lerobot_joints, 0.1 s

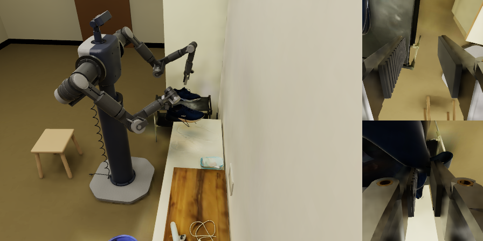R joints -51 100 44 -69 53 81 136, 369 171 222, -15 60 -78, -99 -9 13, 12. L joints -123 -76 98 -92 -20 134 -28, 449 535 249, -20 3 -98, 29 -95 -8, 32. Camera 723 -1500 1331, -12 80 -59, 99 15 0
{"right_j1.pos": -51.1, "right_j2.pos": 99.9, "right_j3.pos": 44.4, "right_j4.pos": -68.9, "right_j5.pos": 53.1, "right_j6.pos": 81.0, "right_j7.pos": 136.2, "right_grip.pos": 15, "left_j1.pos": -122.5, "left_j2.pos": -76.2, "left_j3.pos": 98.2, "left_j4.pos": -92.5, "left_j5.pos": -19.8, "left_j6.pos": 133.9, "left_j7.pos": -27.6, "left_grip.pos": 43}

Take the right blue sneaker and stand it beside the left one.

{"right_j1.pos": -50.9, "right_j2.pos": 99.7, "right_j3.pos": 44.6, "right_j4.pos": -68.7, "right_j5.pos": 53.3, "right_j6.pos": 81.0, "right_j7.pos": 135.9, "right_grip.pos": 0, "left_j1.pos": -124.1, "left_j2.pos": -80.0, "left_j3.pos": 102.6, "left_j4.pos": -90.7, "left_j5.pos": -21.6, "left_j6.pos": 134.1, "left_j7.pos": -33.4, "left_grip.pos": 46}
